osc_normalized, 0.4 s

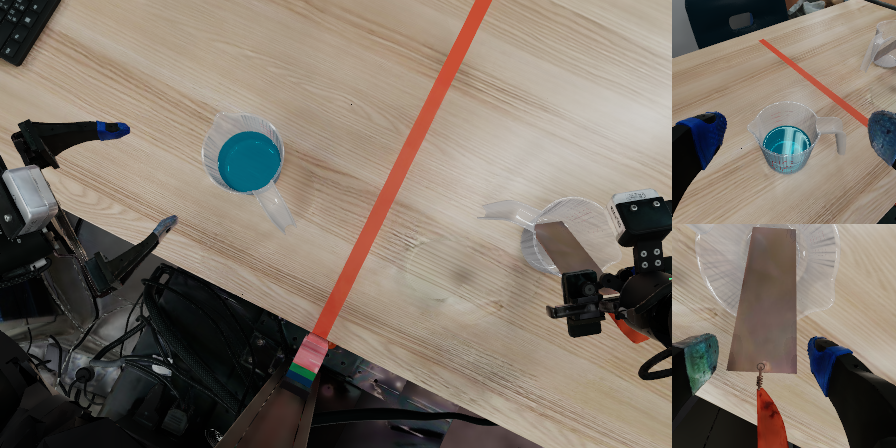R 284 -237 121, 16 12 -98, 59 -81 -1, 56. L 169 210 202, 81 -54 -23, -56 -83 -3, 92. Camera 154 5 752, 10 5 -99, 45 -89 0

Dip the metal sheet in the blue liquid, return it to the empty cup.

[-0.009, -0.003, 0.063, 0.004, 0.006, 0.006, -0.44, 0.000, 0.000, 0.000, 0.000, 0.000, 0.000, -1.00]
